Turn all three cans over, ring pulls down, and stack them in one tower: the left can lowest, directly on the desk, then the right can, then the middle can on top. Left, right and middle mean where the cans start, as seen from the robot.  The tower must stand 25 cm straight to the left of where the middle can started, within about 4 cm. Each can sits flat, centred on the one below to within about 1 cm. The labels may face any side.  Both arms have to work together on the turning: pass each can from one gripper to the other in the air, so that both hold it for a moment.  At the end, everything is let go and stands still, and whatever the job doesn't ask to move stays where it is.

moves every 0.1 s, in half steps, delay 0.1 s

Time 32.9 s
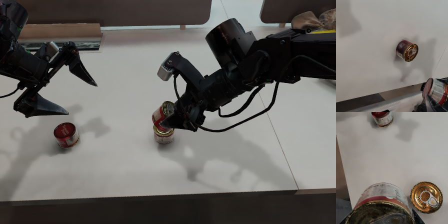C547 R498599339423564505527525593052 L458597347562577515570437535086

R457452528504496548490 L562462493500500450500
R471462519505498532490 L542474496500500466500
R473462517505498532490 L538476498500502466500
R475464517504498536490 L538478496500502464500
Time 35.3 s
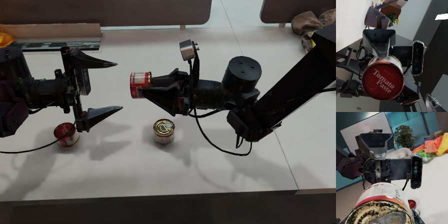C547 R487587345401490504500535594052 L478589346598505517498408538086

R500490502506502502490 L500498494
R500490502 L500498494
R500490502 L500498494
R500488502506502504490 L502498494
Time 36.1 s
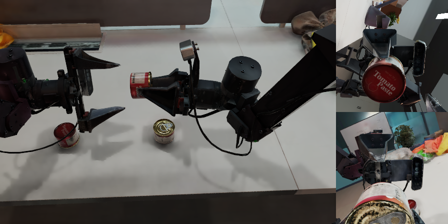C547 R487587345401490504500535593052 L482589346599505516499408539086

R500490502506502504490 L550498510
R500490502506502502490 L538498508504500500490
R500490504506502502490 L528498505504500500490
R500490502 L516498503504500500476
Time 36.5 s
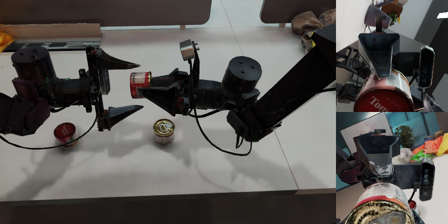C547 R487587345401490504500536593052 L490590348599505516499408538073

R500488502506502504490 L508498500502500500481
R500488502506502504490 L504498500502500500472
R500488502506502504490 L502498498502502500481
R500486504506502504490 L502500496502502500487
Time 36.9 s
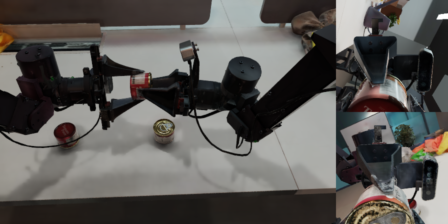C547 R487587345401490504500536593052 L490589348598506517499408538052

R500486504506502504490 L502500496502502500487
R500486504506502504490 L502500496502502500487
R500486504508502504490 L504500496
R500486504508502504514 L504500496
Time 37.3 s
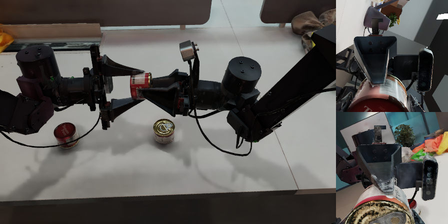C547 R487587345401490504500536593052 L490589348598506517499408538052

R500486504506502504505 L504500496
R500486502506502504520 L502500496
R502490502504502502515 L498496498
R510492502504502502523 L488496499
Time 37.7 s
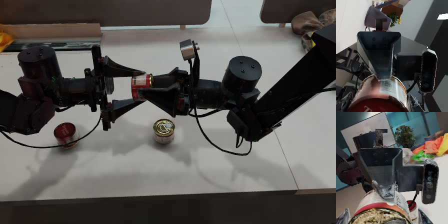C547 R487586345401490504500535594073 L491590348598506516499408539052

R516492503504502502515 L478498499
R528494503504502492508 L460502496504502510490
R536492504505502482500 L450504492503504520490
R542504506503502470500 L440510489503504532490
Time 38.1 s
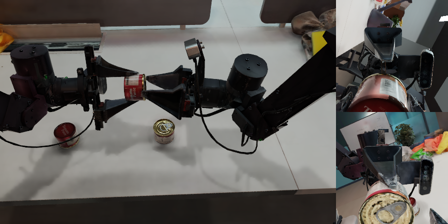C547 R491585346400494504502535594087 L484590349598512517504408538052

R544520506502502460500 L435520485502506540490
R540538508502502456500 L429528481500506544490
R534550510502500454500 L427532477500506546490
R522562511500500454500 L427534477502506546490
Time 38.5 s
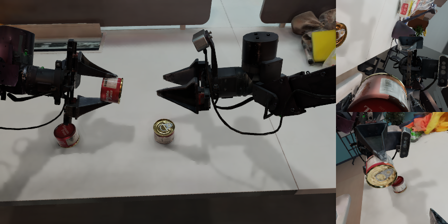C547 R499590347402520505511534593087 L470595348591539517530412538052

R511564513502500454500 L427532479502508544490
R503562512504500454500 L429536483500506542490
R498562510504500454500 L433536485500506542490
R498556508502500456500 L439534487500504542490
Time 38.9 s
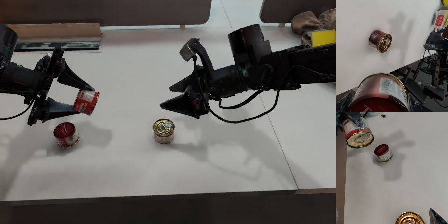C547 R500601349412547504521530593087 L456601346576564515556425536052

R498552510502500456500 L442534489500504542490
R498548508502500456500 L448532494500504542490
R498544506502500456500 L454530496500502540490
R502528504503500470500 L474518497501502526490
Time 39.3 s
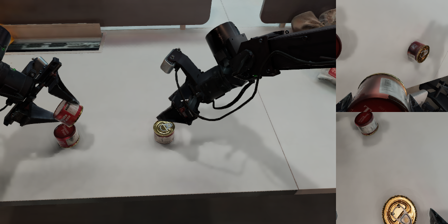C547 R498610350428569504528524593087 L444608345555582515575444535052

R504524506503500472500 L480518497501502526490
R502522508503500470500 L482518499501502528490
R500520504501500472500 L482516499501500526490
R504518502501500472500 L484514501501498526490
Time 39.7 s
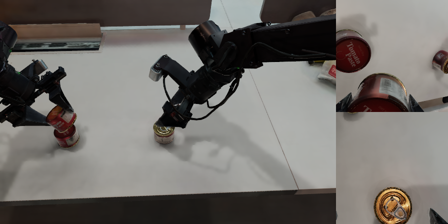C547 R499614350443582504532518593087 L440612345537592514586460533052

R504516504501500472500 L488514501501498526490
R502516504501500472500 L490514502501498524490
R504512502501500482500 L492508502501498516490
R506510502501500476500 L492510502501498522490
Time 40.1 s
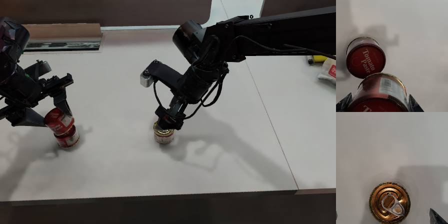C547 R499617350455589503534514593087 L438614346525596515590472532052

R504510506502500466500 L492512502501498532490
R502508502501500472500 L494510502501498526490
R508510500501500472500 L492506504501498526490
R508508502501502468500 L494504504501498530490
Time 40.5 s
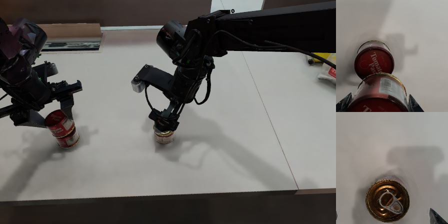C547 R499618350470595503535508593087 L437616346508598515594488531052

R504506502501500472500 L494504502501498528490
R506504500499500478500 L492502498499496522490
R508500502501502486500 L492500500499496514490
R506500502502502492500 L494498500500496506490
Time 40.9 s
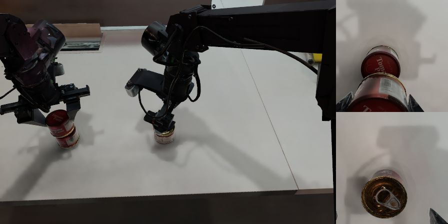C547 R500619350484599503536503593087 L437616346494598516595501531052

L496498498
R500500504 L496498498
L496498498
R500500504
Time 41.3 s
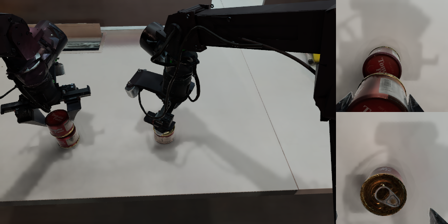C547 R500619350485599503536502593087 L437616346493598516595501531052

hold
hold
hold
hold
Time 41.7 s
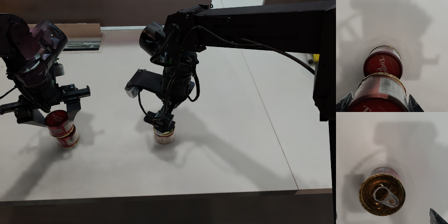C547 R500619351486599504536501593087 L436616346493599515595502532052

R496518502 L497508512
R492538504 L493518522
R492550502 L493528524
R492550502 L497528520
R494536504 L499526512
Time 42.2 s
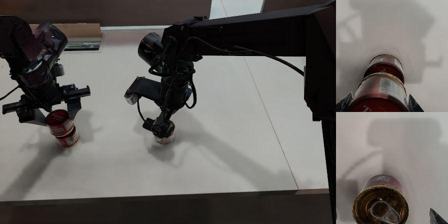C547 R499627351486599504536501593087 L435620349492598516594502533052

R496526504 L500524504
R498514502500500502483 L500518502
R500510500500500500483 L502512502
R500506500498500500473 L502510500498502500514
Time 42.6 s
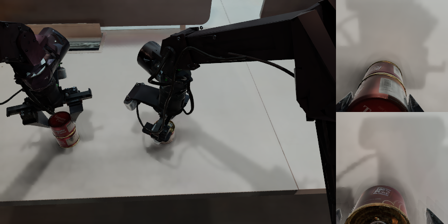C547 R498630352485599504536501593073 L435622350492598516594502533052

R500506498498500500481 L500508498
R500502498500500500475 L500508498498502500516
R500500498500500500484 L500506498500502500507
R502492498500500500487 L500496498500502500520
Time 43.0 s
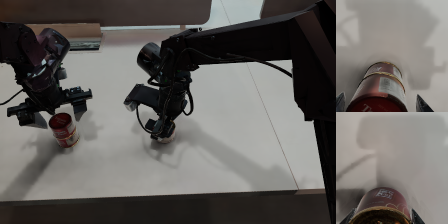C547 R498631351486599504536501593052 L435623350492598516594502533070

R504484498500500502487 L500486498498502500517
R504470498499500512487 L502466498498502490509
R502454498499500522490 L504454496499502478500
R498442498500498536490 L514442493498502464500
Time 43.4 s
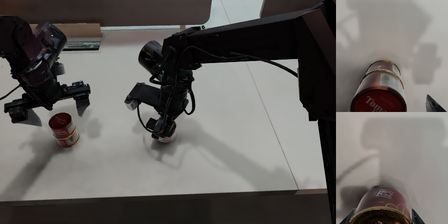C547 R498627351481598503536504593052 L435617351498599517594497533086

R494440498502498542490 L524438491496502456500
R488436495502496546490 L541438488496504454500
R484432495502496548490 L551440484496504452500
R480430491502496550490 L563444483496504452500
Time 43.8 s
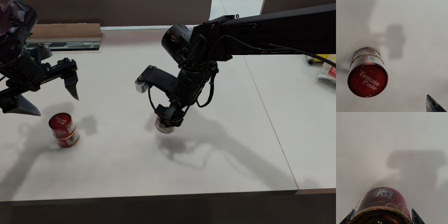C547 R498615350454589504535514593052 L442604350527595516589469533086

R478428489502496550490 L569448485496502450500
R474430489502496550490 L573456485496500450500
R472430489502496550490 L575462487496500450500
R472432489502498550490 L575468489498500450500
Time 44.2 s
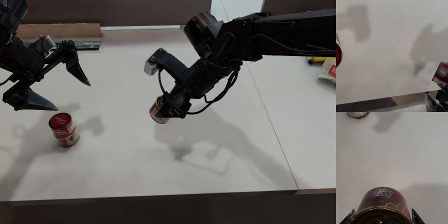C547 R495604348431572505529522593052 L454596347553583515576445535086

R472434489504498550490 L574474491498502450500
R470438491504496550490 L570476493500500450500
R472440493504496550490 L564478495500500450500
R480454495502496536490 L544482498502502464500
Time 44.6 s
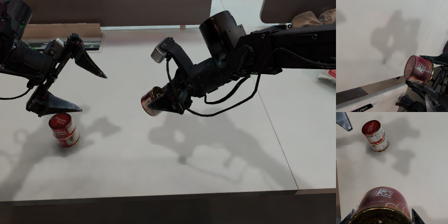C547 R492597346416554505524528593052 L465594346572568515560429536086

R482456497502496534490 L538484500502502466500
R484460495504496536490 L536486498500502464500
R486462495505496532490 L534486498500502466500
R488460497504496534490 L530486497502502466500
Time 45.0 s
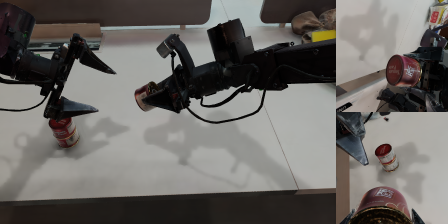C547 R489593346408538505519531593052 L471593346583554516546419537086

R490462498504496534490 L528486497502502466500
R490466496505496532490 L526486497502504466500
R492474498505496522490 L518486499503504474500
R494476498505496528490 L516486497501504470500
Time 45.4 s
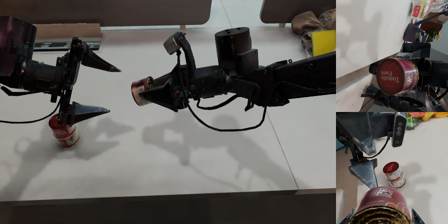C547 R488590346403523506513533593052 L475592346590540517531413538086

R494476496504496536490 L518486495502504462500
R496476496505498532490 L516486497502504466500
R498470498507498532490 L512484499504504466500
R498472498506498536490 L510486496502504464500
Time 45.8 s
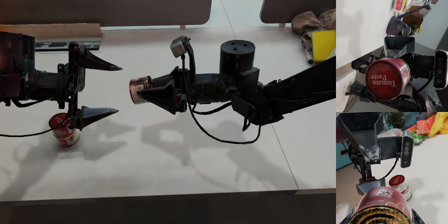C547 R486588346400505506507535593052 L478591346596522517514409538086

R500480496507498532490 L508486494503504468500
R502476496507498526490 L506482496505504474500
R504478498507500516490 L504486494505506484500
R504484498506500508490 L502492492502506492500
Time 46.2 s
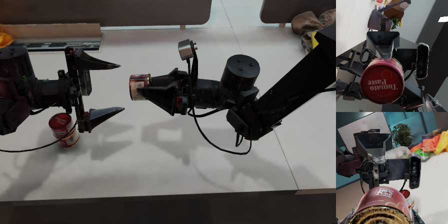C547 R486587346401490505501535594052 L479589347598506518499407538086

R504490498 L500496490
R502494498 L500502492
R502494498 L500502492
R502494498 L500502492
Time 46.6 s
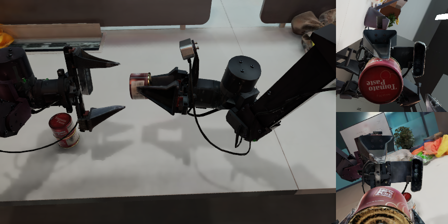C547 R486586346401489505500534594052 L479589346598505517498408538086

R502494498 L500502492
R502494498 L500502492
R502494498 L500502492
L500502492
L500502494
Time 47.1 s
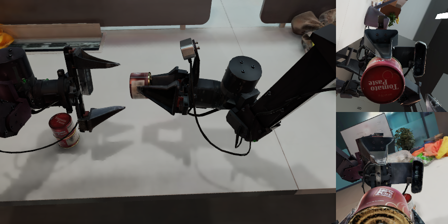C547 R487586346401488504500533594052 L479589346599505516498407538086

hold
hold
hold
L520502503
L538502506
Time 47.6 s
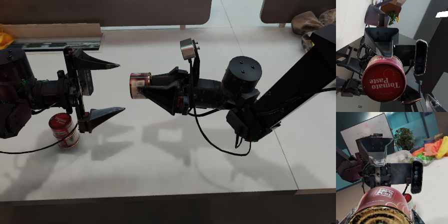C547 R487586346401488504500533594052 L480589345599505515498407538086

L548500510
L545498514
L535498514502496500490
L526498509502496500490
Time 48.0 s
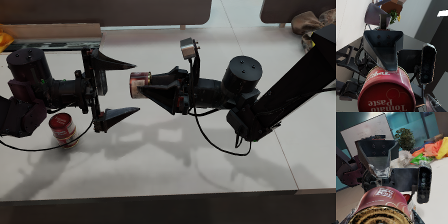C547 R487585346401488504500533594052 L488590346599505515499407538083

L514496507502498500476
L508496506500498500481
L506498506500498500472
L504500504500498500481
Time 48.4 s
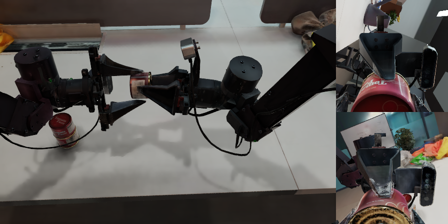C547 R487586346401489504500534594052 L490589347599504516498407536052

L504504502498498502487
L504504502498498502487
L504504502498498502487
L504504500
